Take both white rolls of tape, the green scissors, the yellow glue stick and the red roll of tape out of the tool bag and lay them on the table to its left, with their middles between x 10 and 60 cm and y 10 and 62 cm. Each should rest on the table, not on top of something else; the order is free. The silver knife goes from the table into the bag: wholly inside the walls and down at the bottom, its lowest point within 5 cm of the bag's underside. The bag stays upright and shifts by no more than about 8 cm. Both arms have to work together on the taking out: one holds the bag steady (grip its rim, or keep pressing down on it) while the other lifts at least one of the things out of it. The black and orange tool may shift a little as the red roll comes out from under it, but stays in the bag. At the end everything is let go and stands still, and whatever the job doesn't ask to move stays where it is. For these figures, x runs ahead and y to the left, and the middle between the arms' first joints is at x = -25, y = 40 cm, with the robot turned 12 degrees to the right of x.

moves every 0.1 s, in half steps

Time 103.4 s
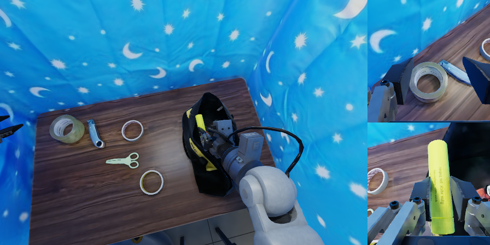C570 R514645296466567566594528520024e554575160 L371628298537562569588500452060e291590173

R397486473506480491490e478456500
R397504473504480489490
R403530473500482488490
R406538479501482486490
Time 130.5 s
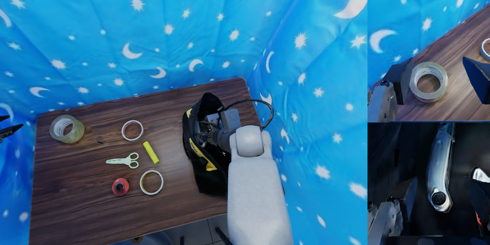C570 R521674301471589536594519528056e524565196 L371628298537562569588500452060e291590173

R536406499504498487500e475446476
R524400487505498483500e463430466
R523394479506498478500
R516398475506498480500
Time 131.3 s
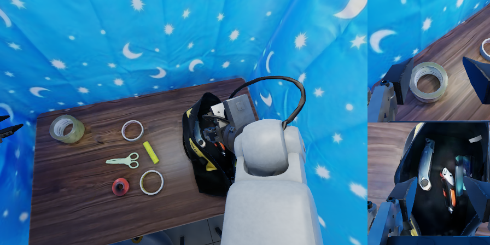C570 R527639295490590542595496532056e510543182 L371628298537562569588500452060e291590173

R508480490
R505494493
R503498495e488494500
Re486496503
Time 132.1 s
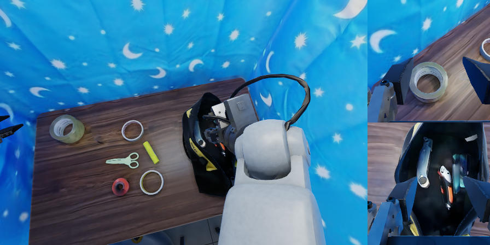C570 R527637294491590542595494532056e508541181 L371628298537562569588500452060e291590173

hold
hold
hold
hold
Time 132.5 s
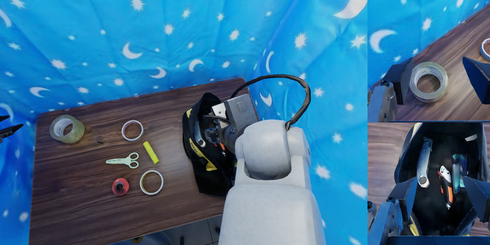C570 R527637294491590542595494531056e508541181 L371628298537562569588500452060e291590173

hold
hold
hold
hold
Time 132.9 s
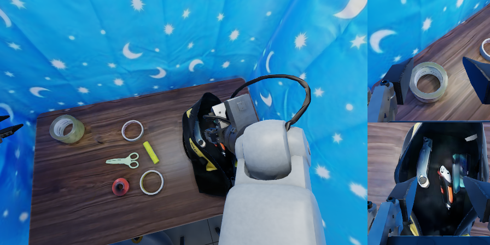C570 R527637294491590542595494531056e508541181 L371628298537562569588500452060e291590173

done
